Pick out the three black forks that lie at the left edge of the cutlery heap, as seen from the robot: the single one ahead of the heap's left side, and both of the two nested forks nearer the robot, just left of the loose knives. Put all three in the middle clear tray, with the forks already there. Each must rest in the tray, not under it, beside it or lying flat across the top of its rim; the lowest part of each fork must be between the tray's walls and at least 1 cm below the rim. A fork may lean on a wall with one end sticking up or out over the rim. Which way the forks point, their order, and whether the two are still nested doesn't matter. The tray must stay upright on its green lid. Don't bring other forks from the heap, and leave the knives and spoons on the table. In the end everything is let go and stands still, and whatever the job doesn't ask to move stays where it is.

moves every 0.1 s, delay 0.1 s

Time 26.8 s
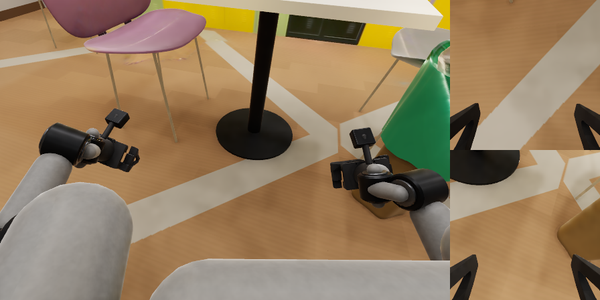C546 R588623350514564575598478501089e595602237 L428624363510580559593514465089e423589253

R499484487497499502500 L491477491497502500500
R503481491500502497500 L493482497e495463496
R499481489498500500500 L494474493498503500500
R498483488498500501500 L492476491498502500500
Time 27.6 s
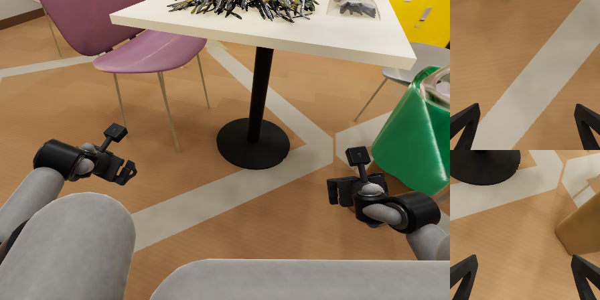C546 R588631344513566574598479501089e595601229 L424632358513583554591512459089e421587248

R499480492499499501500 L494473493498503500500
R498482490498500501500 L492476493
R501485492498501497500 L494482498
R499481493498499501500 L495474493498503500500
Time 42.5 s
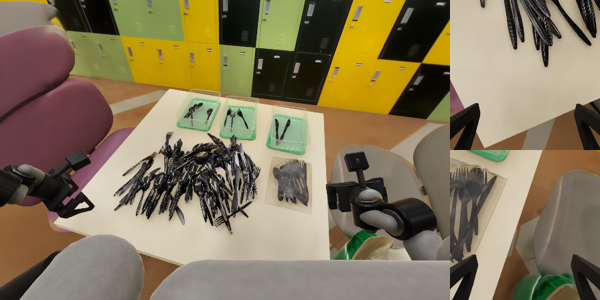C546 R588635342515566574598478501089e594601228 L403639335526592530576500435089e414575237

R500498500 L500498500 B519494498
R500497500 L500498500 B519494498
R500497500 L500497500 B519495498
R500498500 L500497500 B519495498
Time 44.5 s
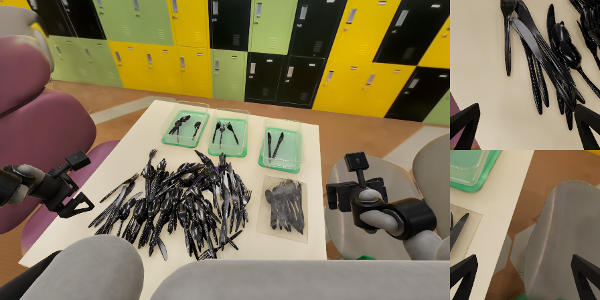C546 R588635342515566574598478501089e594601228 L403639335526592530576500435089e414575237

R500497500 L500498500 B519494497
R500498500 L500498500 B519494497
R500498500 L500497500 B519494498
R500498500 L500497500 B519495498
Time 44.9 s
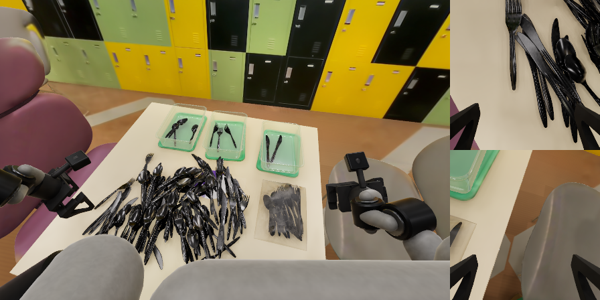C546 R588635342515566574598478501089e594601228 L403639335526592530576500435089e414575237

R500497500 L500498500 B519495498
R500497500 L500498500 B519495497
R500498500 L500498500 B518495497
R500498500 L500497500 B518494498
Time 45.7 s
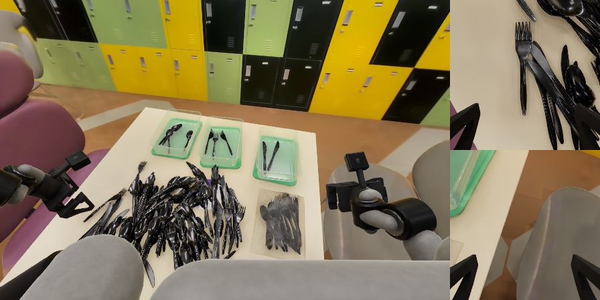C546 R588635342515566574598478501089e594601227 L403639335526592530576500435089e414575237

R500498500 L500497500 B514496498
R500498500 L500497500 B509497499
R500498500 L500498500 B505498500
R500498500 L499498500
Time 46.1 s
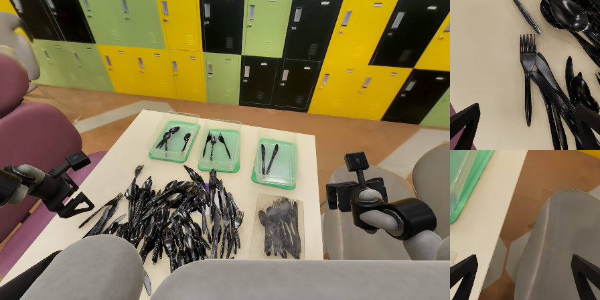C546 R588635342515566574598478501089e594601227 L403639335526592530576500435089e414575237

R500497500 L500498500
R499497500 L500498500
R500498500 L500498500
R500498500 L500510499499500501466
R500498500 L501519499499499501466
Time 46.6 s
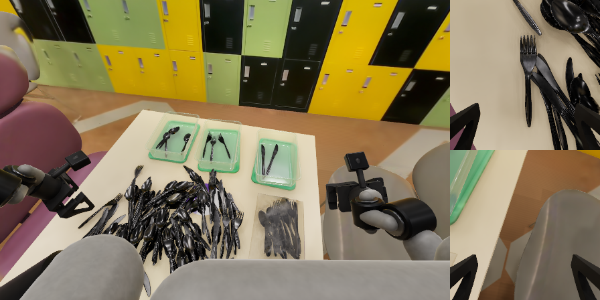C546 R588635342515566574598478501089e594601228 L403640335526592530576500435083e414576237

R500498500 L499521498499499501479
R500498500 L496509500
R500497500 L496505502501500501468
R500497500 L498507502501500502466
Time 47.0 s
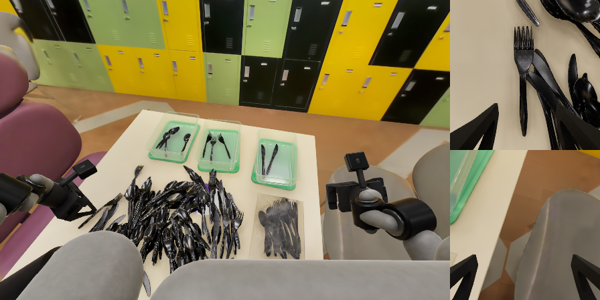C546 R588635342515566574598478501089e594601228 L404647334525593528576499435048e414576238

R500498500 L499510499499499501478
L498508500
R500498500 L496504501
R500498500 L497503502
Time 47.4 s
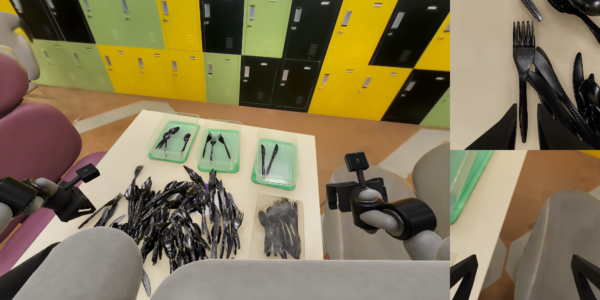C546 R588635342515566574598478501089e594601228 L404651334524593527577499436019e414576239

R500497500 L499506501
R500497500 L498506500500499501500
R500498500 L498502501
L498499501
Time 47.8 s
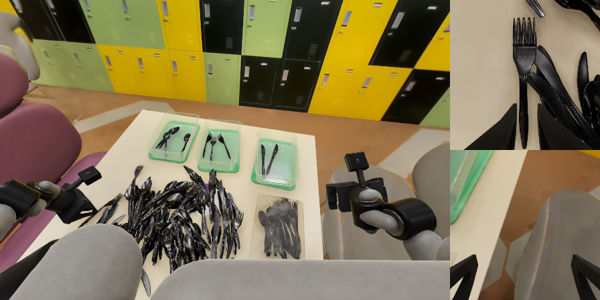C546 R588635342515566574598478501089e594601228 L404654334524593527577499436019e414577240

R500498500 L498498500
R500498500 L498499500
R500498500 L498499500
R500497500 L498499500
R500497500 L498498500
R500498500 L499498500
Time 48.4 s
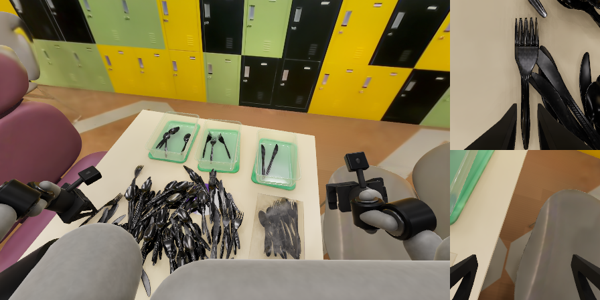C546 R588635342515566574598478501089e594601228 L403654334523593528577500436019e414577240

R500498500 L499498500
R500498500 L500498500
R500498500 L500498500
R500497500 L500498500
R500497500 L500497500
R500498500 L500497500
R500498500 L500501500
R500498500 L500505499
R500498500 L499506500
R500498500 L499505501
R500497500 L499503502
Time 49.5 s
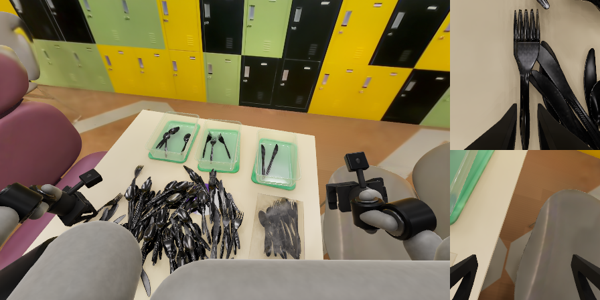C546 R588635342515566574598478501089e594601228 L403657334523593527577499437019e414577241

R500497500 L499503502
R500498500 L500503501
R500498500 L500502501
R500497500 L500501501
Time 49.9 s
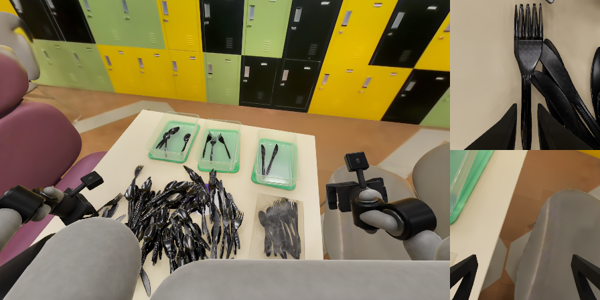C546 R588635342515566574598478501089e594601228 L403660334523593527577499437019e415578242

R500497500 L500500501
R500498500
R500498500 L500498501
R500498500 L500498501501501501495
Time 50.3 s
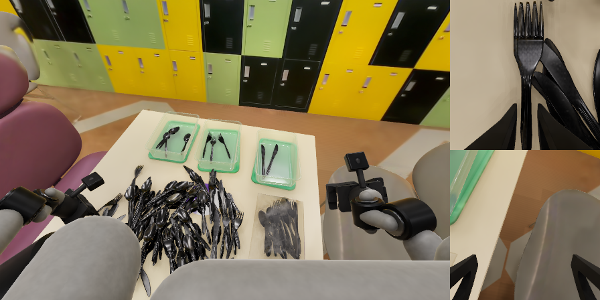C546 R588635342515566574598478501089e594601228 L403660334523593527577499437019e415578242

R500498500 L500498501500501500495
R500498500 L501498500500500500491
R500498500 L501498500500500500493
R500497500 L501497500
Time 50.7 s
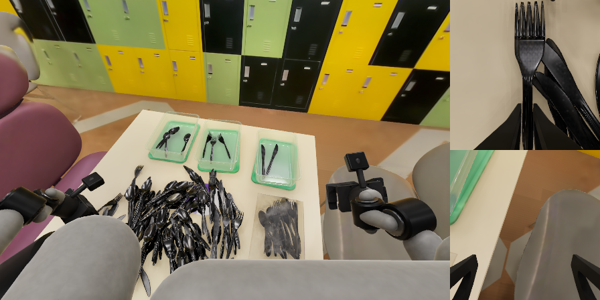C546 R588635342515566574598478501089e594601228 L403661334523593528577500436009e415578242

R500498500 L500497501
R500498500 L500497500
R500497500 L500498500
R500497500 L500495500500500500495
R500498500 L500492500500500500495
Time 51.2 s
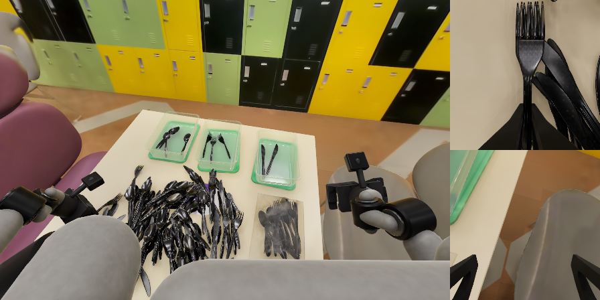C546 R588635342515566574598478501089e594601228 L402660334522593528577500436007e415578242

R500498500 L501485501500500500495
R500498500 L502482498499501499505
R500498500 L502475498
R500498500 L502472498
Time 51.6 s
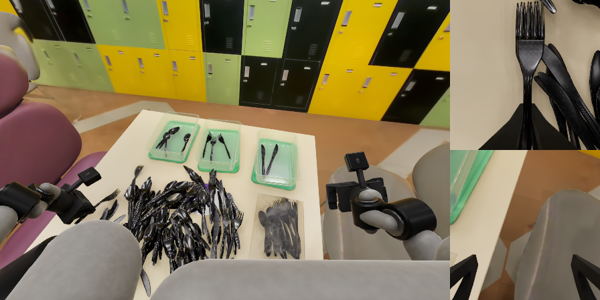C546 R588635342515566574598478501089e594601228 L402654335522593529577502436007e414577240

R500498500 L504471497
R500497500 L504470497
R500497500 L504482497
R500498500 L504495498
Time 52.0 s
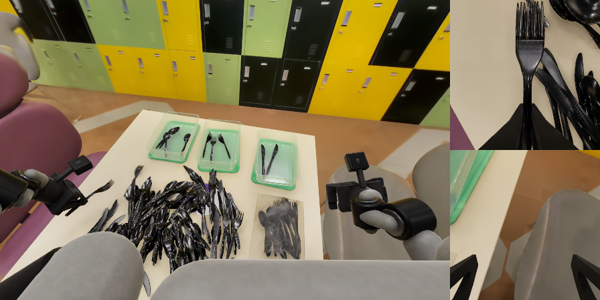C546 R588635342515566574598478501089e594601228 L401643335522593529577502436007e413575238

R500498500 L504501496
R500498500 L503500498
R500497500 L503499498
R500498500 L502498499
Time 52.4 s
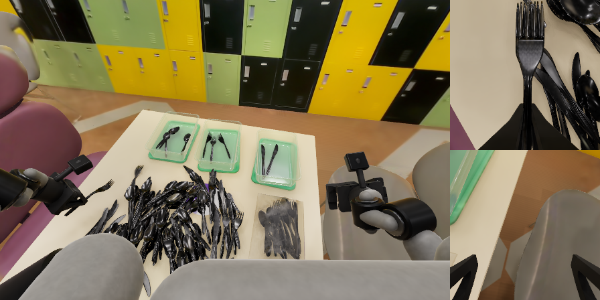C546 R588635342515566574598478501089e594601228 L402643335522593529577501436007e413575237

R500498500 L502498500
R500498500 L502498500
R500497500 L501498500
R500498500 L501498500
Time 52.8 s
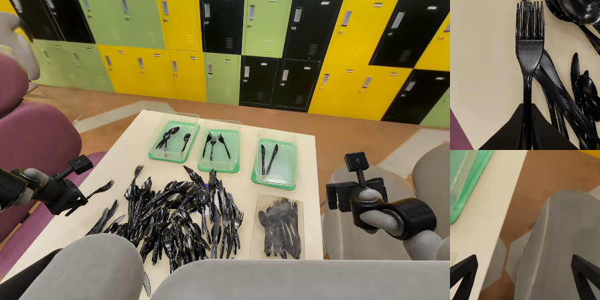C546 R588635342515566574598478501089e594601228 L402643334523593528577501436007e413575238

R500498500 L501498500
R500498500 L501498500
R500497500 L500498500
R500497500 L500498500
R500498500 L500498500
R500498500 L505493513501497500500
R500498500 L511488526501494500500
R500497500 L513481537503494501500
R500498500 L512476541505494501500
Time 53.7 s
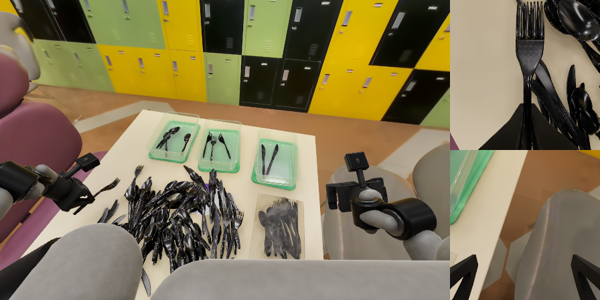C546 R588635342515566574598478501089e594601228 L406643339523593527580498440007e413574242

R500498500 L513478539505493500500
R500498500 L513481536504493500500
R500498500 L517484533503493500500
R500497500 L520485532503493500500
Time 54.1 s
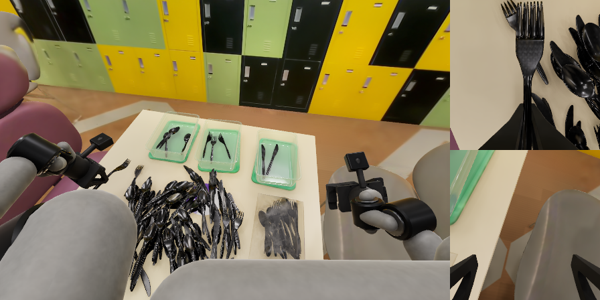C546 R587635342515566574598478501089e594601228 L413638352521593532585500447007e413573253

R500497500 L521487529504494500500
R500498500 L523491525504495501500
L527494522503495501500
R500498500 L532496521502496500500
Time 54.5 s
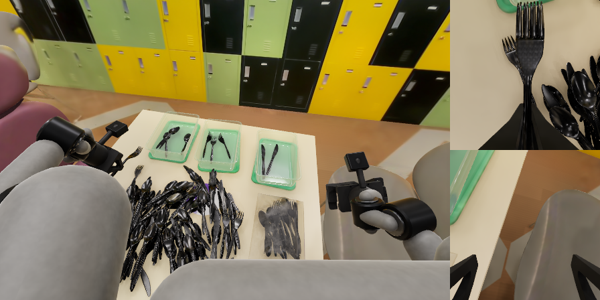C546 R587635342515566574598478501089e594601228 L423636361518592536588501453007e417576262

R500498500 L531494522503495500500
R500498500 L531493522503495500500
R500498500 L532496520502495500500
R500497500 L533496520502496499500
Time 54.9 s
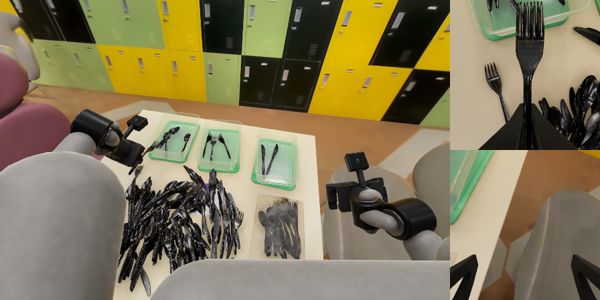C546 R587635342515566574598478501089e594601228 L437635367516591538591501458007e424582269

R500497500 L531496520502495500500
R500498500 L531496520502495500500
R500498500 L533497520502495500500
R500498500 L533497520502495500500
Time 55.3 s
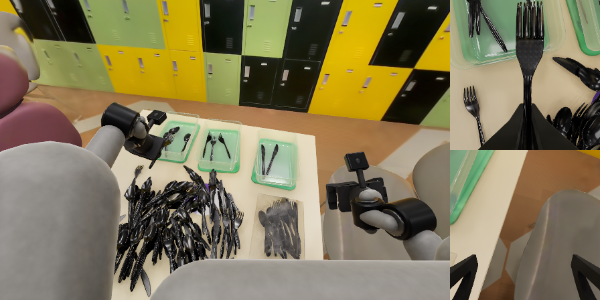C546 R587635342515566574598478501089e594601228 L450635374515590540593501464007e434587276

R500498500 L534496519502495499500
R500498500 L534496519502496499500e528503519
R500498500 L534497519502496500500e529500519
R500497500 L535497519501496499500
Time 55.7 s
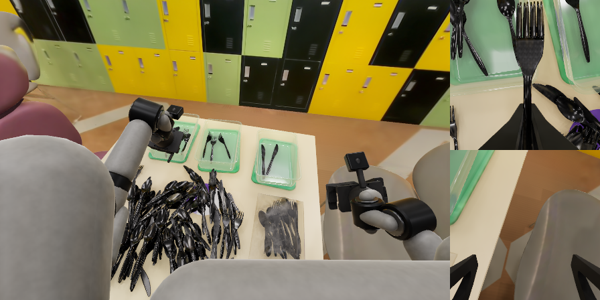C546 R587635342515566574598478501089e594601228 L462635381512589543595502470007e446591283

R500497500 L537496519502496499500
R500498500 L537495519502495499500
R500498500 L535496518501495500500
R500498500 L535496519501496500500
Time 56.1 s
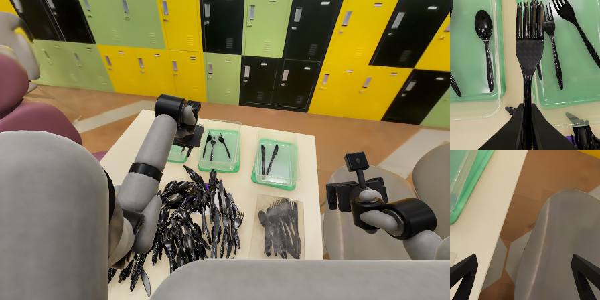C546 R587635342515566574598478501089e594601228 L476636387510589545597501476007e458592289

R500498500 L535495520502496500500
R500497500 L535495520503495499500
R500497500 L535498519502495499500
R500498500 L534502519502495500500
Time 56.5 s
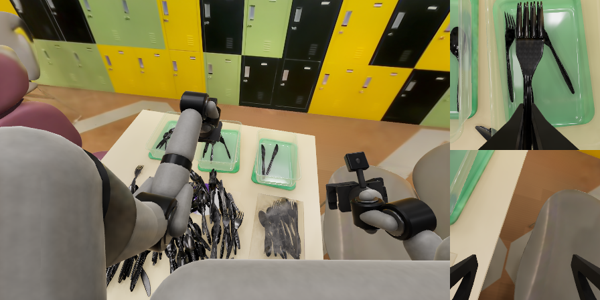C546 R587635342515566574598478501089e594601228 L489636393508588546598501481007e472590295

L527501515502497500500
R500498500 L518510510
R500498500 L508518508501498500500
R500497500 L504520504
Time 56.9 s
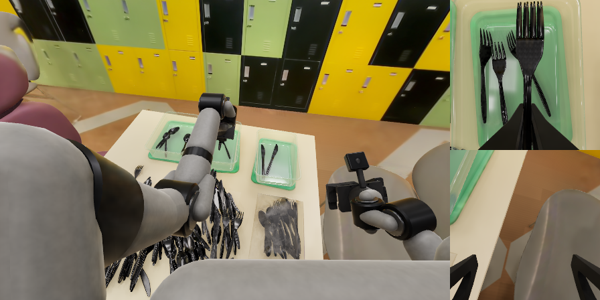C546 R587635342515566574598478501089e594601228 L499640398508587548599500485007e481586298

R500497500 L503515502
R500498500 L501511503e511497500
L500509503e511498500
R500498500 L505508502
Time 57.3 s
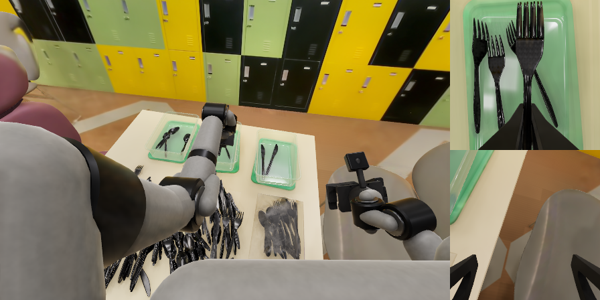C546 R587635342515566574598478501089e594601228 L498647399506588548599501486007e483585299

R500498500 L505509499
R500497500 L500506500
R500497500 L500505501
R500498500 L501506501
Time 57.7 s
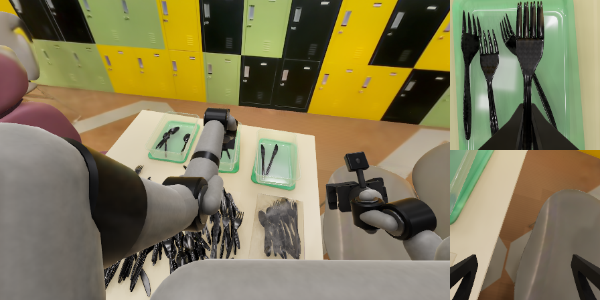C546 R587635342515566574598478501089e594601228 L499652399507588547599500486007e484584299

R500498500 L501505502
R500498500 L502500503
R500498500 L502497502501500501521
R500498500 L502496502501500500521e505499498
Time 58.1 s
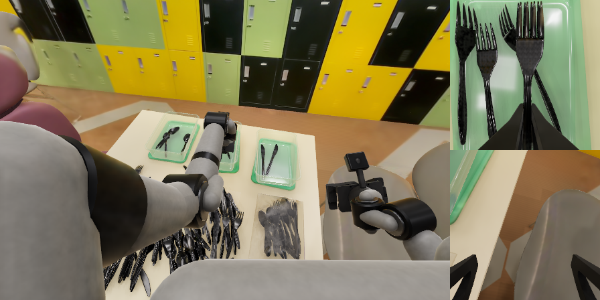C546 R587635342515566574598478501089e594601228 L499654398506588547599500486010e485584300

R500497500 L501496502501500500515
R500498500 L502497501
R500498500 L502497501
R500498500 L501497500
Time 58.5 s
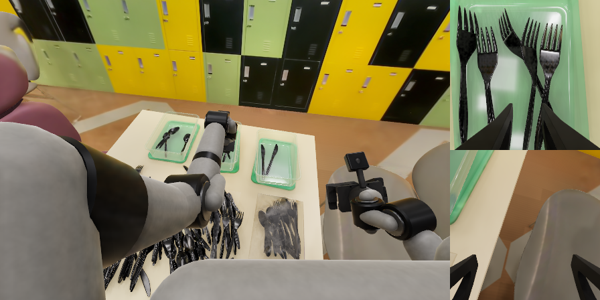C546 R587635342515566574598478501089e594601228 L499654399506588548599500486026e486584300

R500498500 L501497501
R500498500 L499498500
R500497500 L499498501
R500497500 L499498500
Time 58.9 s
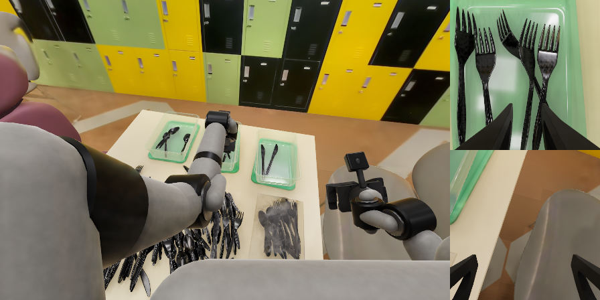C546 R587635342515566574598478501089e594601228 L500654399507588548599500486026e486584300

R500497500 L500497501
R500498500 L500498500
R500498500 L500498500
R500498500 L500498500
R500497500 L500497500
R500498500 L500497500
R500498500
R500498500
R500498500
R500498500
R500497500 L500498500
R500497500 L500497500
R500498500 L500498500
R500498500 L497476500
R500498500 L493455498
R500498500 L482454497
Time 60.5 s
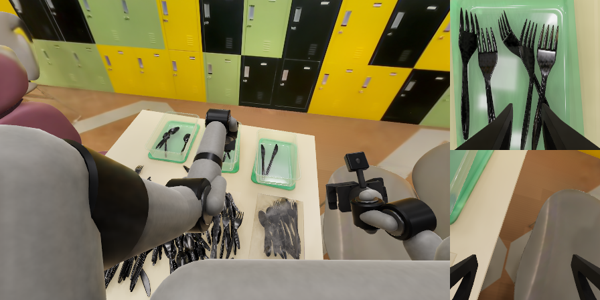C546 R587635342515566574598478501089e594601227 L499649398506588548599501486026e485585298

R500498500 L471467493499499500500
R500497500 L463489487496499501505
R500498500 L462499487496500501505
R500498500 L462500488497500500500
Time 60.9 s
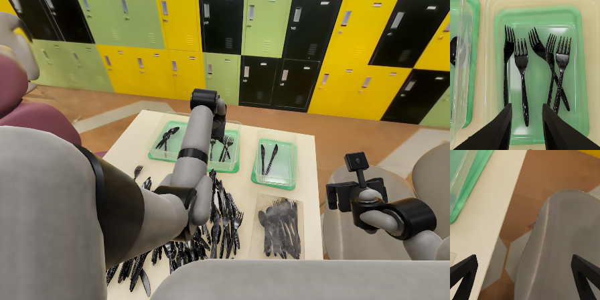C546 R587635342515566574598478501089e594601228 L488636397505588547599501487029e479588296

R500497500 L477499492
R500498500 L476499492498500500500
R500498501 L472500490497500499500
R500498500 L461498489497499501500
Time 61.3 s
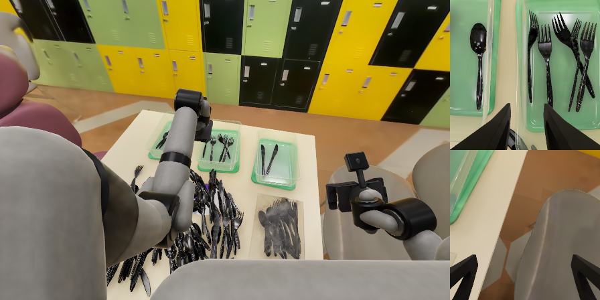C546 R587635342515566574598478501089e594601228 L478637394506589545599501486031e471590295

R500497500 L472498493
R500497500 L475497493498500500507
R500498500 L471498491497500499507
R500498500 L460497489
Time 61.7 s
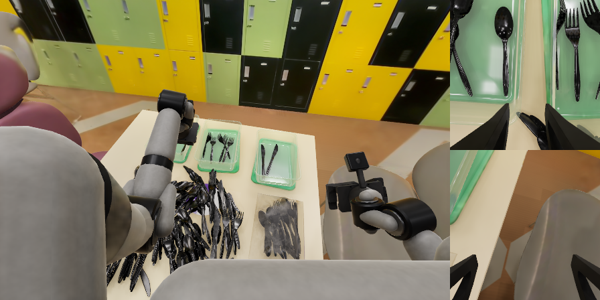C546 R587635342515566574598478501089e594601228 L467638390505591542599501487035e463590293

R500497500 L472496493
R500497500 L474496493498499500500
R500498500 L471498491497500499500e474488497
R500498500 L462498489497500500500e469486495
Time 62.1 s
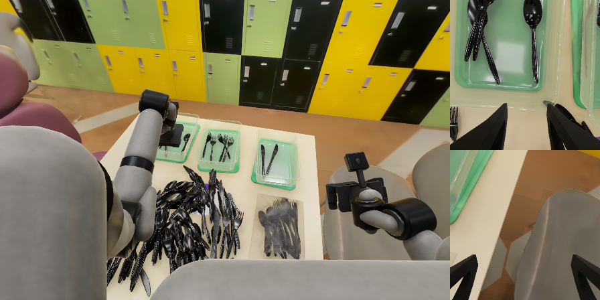C546 R587635342515566574598478501089e594601228 L456638387505592540599500487037e455589291

R500498500 L468497493498499502500
R500498500 L473499493498499501506
R500498500 L471499492498500499506
R500497500 L461499491497500500500
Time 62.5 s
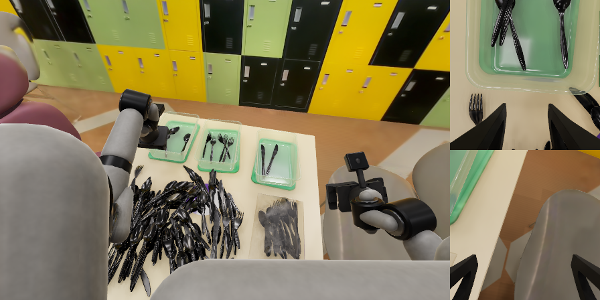C546 R587635342515566574598478501089e594601228 L444638384504593536599500488040e447586289

R500497500 L472498494
R500498500 L477505495
R500498500 L479513495499500499500
R500498500 L474517492
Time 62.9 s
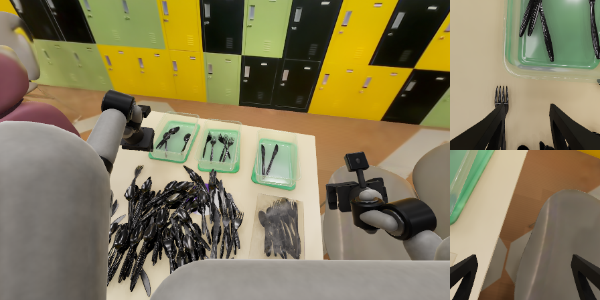C546 R587635342515566574598478501089e594601228 L434639382504594535599501488042e441583288

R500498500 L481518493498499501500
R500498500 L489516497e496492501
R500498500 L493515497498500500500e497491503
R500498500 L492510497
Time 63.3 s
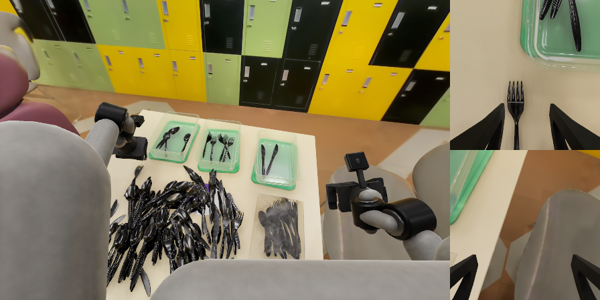C546 R587635342515566574598478501089e594601228 L428648380503595532599500488042e439582287

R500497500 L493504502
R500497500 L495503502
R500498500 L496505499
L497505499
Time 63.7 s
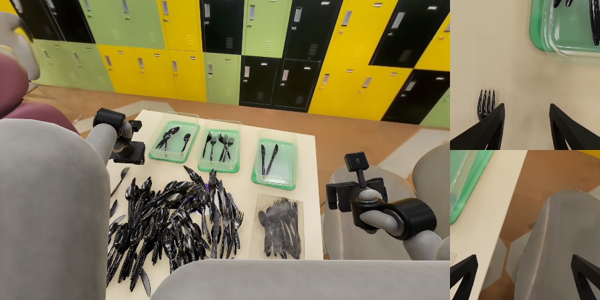C546 R587635342515566574598478501089e594601228 L425651379503595532599501489042e439581288

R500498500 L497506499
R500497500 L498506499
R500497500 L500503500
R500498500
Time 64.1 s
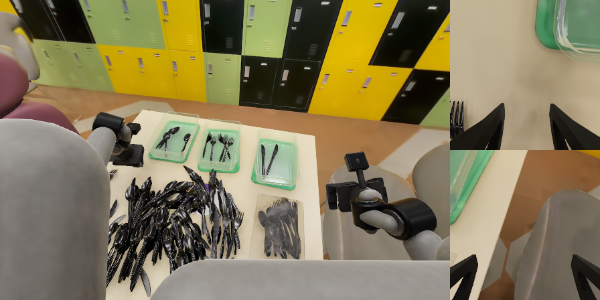C546 R587635342515566574598478501089e594601228 L423654379503595532599501489042e439581288

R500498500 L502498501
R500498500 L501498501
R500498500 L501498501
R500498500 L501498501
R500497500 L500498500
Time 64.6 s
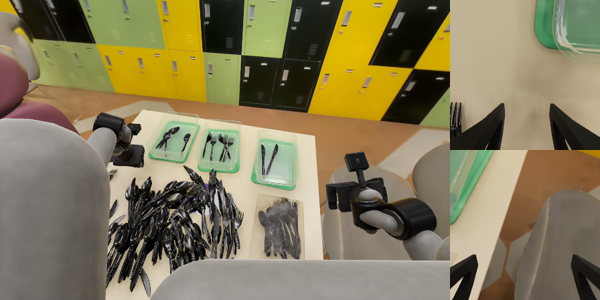C546 R587635342515566574598478501089e594601227 L424654379503595532599501489042e439581288

R500497500 L500498500
R500498500 L500498500
R500498500 L500498500
R500498500 L500498500
R500498500 L500498500
R500497500 L500497500
R500498500 L500497500
R500498500 L485497497
R500498500 L471497493
R500497500 L460497490
R500497500 L469497492
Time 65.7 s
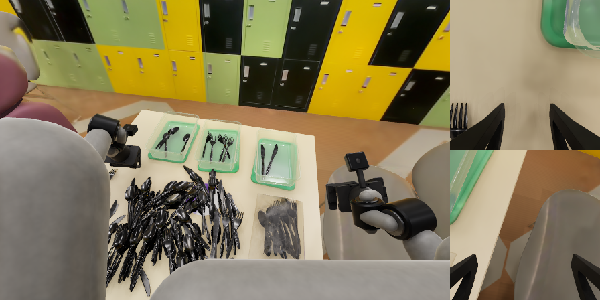C546 R587635342515566574598478501089e594601228 L419655378505595532599499488042e437579288

R500498501 L476496495499499501500
R500498500 L479496497
R500497500 L479495497
R500497500 L483495496
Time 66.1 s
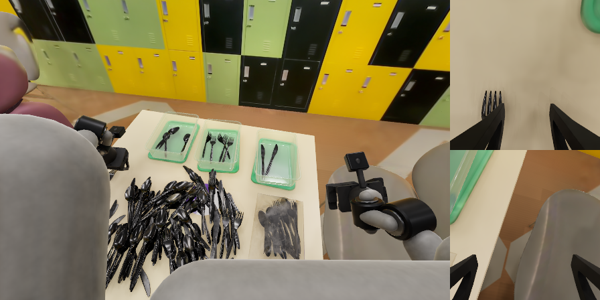C546 R588635342515566574598478501089e594601228 L410655376504595531599500488042e435576288

R500498500 L485496496
R500498500 L486497496
R501498500 L487497497
R500497500 L488496497
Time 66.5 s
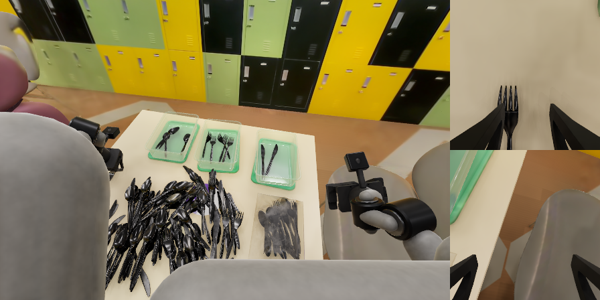C546 R588635342515566574598478501089e594601228 L406655375504595531599500488042e434575288

R500498500 L489496498
R500498500 L488496498
R500498500 L491496498
R500498500 L495495499
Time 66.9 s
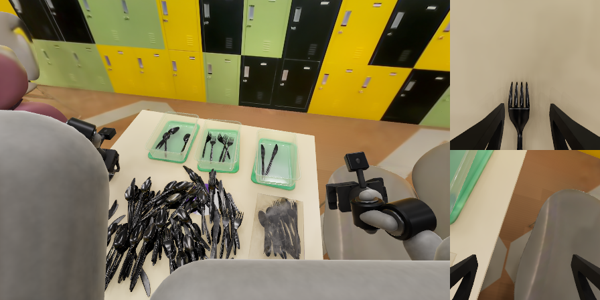C546 R588635342515566574598478501089e594601228 L403655374504595530599500488042e434574289

R500498500 L496495499
R500497500 L496496499
R500497500 L497496500
R500498500 L498496500
